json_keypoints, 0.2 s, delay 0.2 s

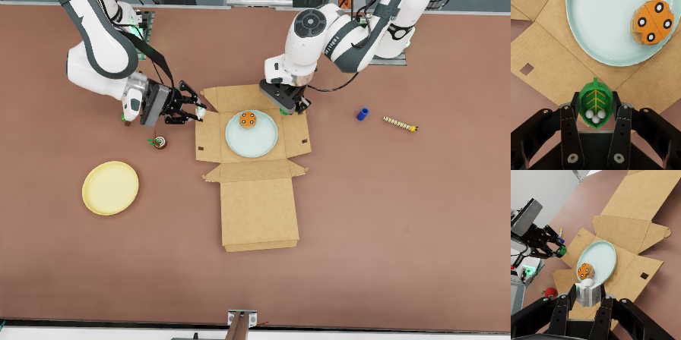R 388 -154 142, 1 79 -62, 61 -49 -62, 41. L 339 124 98, -1 -5 -100, -65 -76 4, 47. Camera 838 29 927, -32 -1 -95, -2 100 0
{"right": {"points": [386.7, -248.3, 215.7, 368.7, -138.8, 160.6, 406.3, -168.8, 122.7]}, "left": {"points": [339.8, 129.0, 218.0, 317.2, 98.4, 99.4, 361.0, 148.9, 96.9]}}

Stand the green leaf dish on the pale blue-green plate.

{"right": {"points": [386.7, -248.3, 215.7, 373.1, -142.3, 156.3, 402.1, -165.4, 127.1]}, "left": {"points": [372.6, 85.3, 210.4, 363.4, 60.0, 90.5, 380.7, 110.1, 90.3]}}
